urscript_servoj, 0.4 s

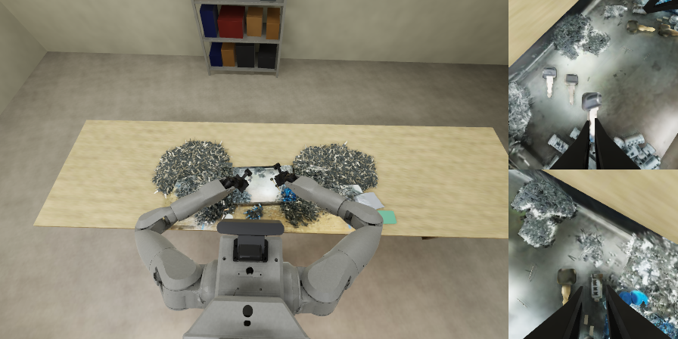R joints -57 -49 90 91 -80 -31 -16, 622 -145 33, 46 30 -84, 56 -83 1, 24. L joints 41 45 -71 -101 62 45 -9, 559 63 70, 39 -42 -82, -72 -69 1, 5. Camera 43 -13 1327, 44 2 -90, 4 -100 0
servoj([-0.9938, -0.8497, 1.5783, 1.5956, -1.3941, -0.5484, -0.2752]) # right
rq_move(188) # right
servoj([0.7223, 0.7911, -1.2369, -1.7678, 1.0785, 0.7802, -0.1548]) # left
rq_move(240) # left

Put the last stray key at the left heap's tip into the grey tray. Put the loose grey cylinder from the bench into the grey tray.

rq_move(186) # right
servoj([0.7949, 0.7162, -1.3207, -1.6531, 1.0970, 0.7342, -0.1564]) # left
rq_move(255) # left
